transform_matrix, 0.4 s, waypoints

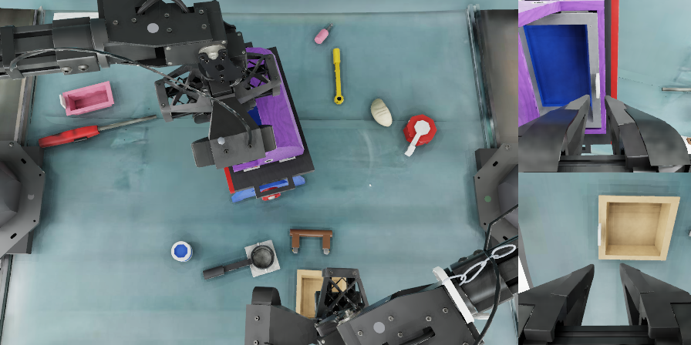R -196 -102 106, 0 0 -100, 100 -3 0, 22. L 95 53 185, 0 1 -100, -27 96 1, 12. Camera -155 2 783, 26 0 -97, 1 -100 0
right matrix: 0.029 1.000 0.001 -0.196 1.000 -0.029 -0.002 -0.102 -0.002 0.001 -1.000 0.106; gripper: 0.022
left matrix: -0.964 -0.266 0.004 0.095 -0.266 0.964 0.012 0.053 -0.007 0.010 -1.000 0.185; gripper: 0.012

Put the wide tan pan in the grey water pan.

right matrix: 0.053 0.999 -0.002 -0.203 0.999 -0.053 0.001 -0.099 0.001 -0.002 -1.000 0.048; gripper: 0.021
left matrix: -0.964 -0.266 0.006 0.095 -0.266 0.964 0.006 0.052 -0.007 0.004 -1.000 0.188; gripper: 0.013
